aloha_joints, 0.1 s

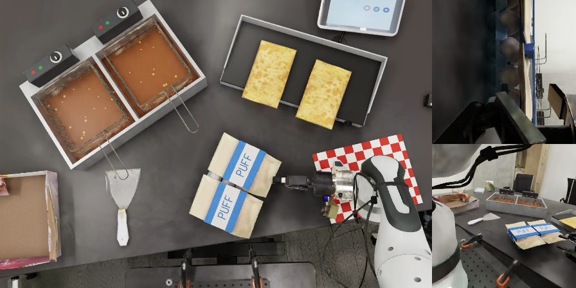R joints -60 59 20 -94 36 90 -55, 469 -141 71, 6 98 -18, 8 17 98, 50. Camera 451 -1 1072, 13 5 -99, 1 -100 -5
[-1.047, 1.028, 0.348, -1.646, 0.635, 1.577, -0.968, 0.57]

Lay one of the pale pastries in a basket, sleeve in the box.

[-1.043, 1.015, 0.363, -1.689, 0.672, 1.614, -0.971, 0.57]
